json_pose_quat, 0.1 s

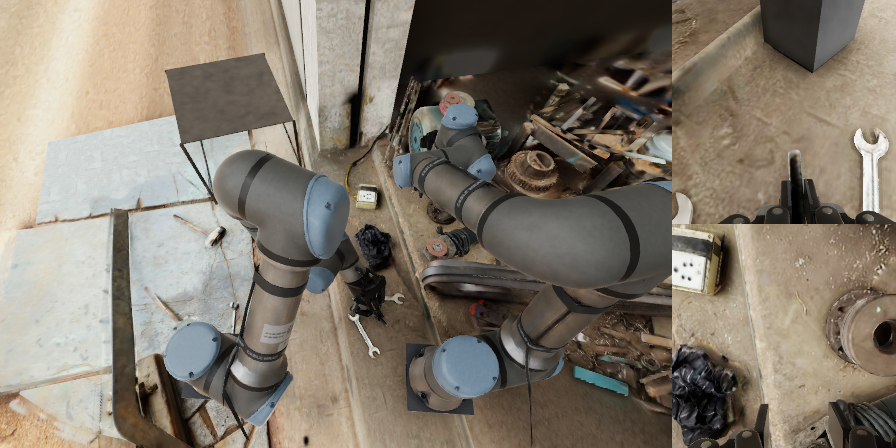R 518 -277 190, 0 0 -100, 12 -99 0, 45. L 181 -142 1, -49 -49 -72, -70 71 -1, 12. Camera -121 -10 1073, 50 1 -87, 5 -100 2
{"right": {"position": [0.518, -0.277, 0.190], "rotation": [0.001, -0.998, -0.060, 0.002], "gripper": 0.045}, "left": {"position": [0.181, -0.142, 0.001], "rotation": [0.345, 0.351, -0.859, 0.145], "gripper": 0.012}}

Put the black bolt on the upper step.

{"right": {"gripper": 0.044}, "left": {"position": [0.177, -0.146, -0.001], "rotation": [0.350, 0.353, -0.856, 0.144], "gripper": 0.000}}
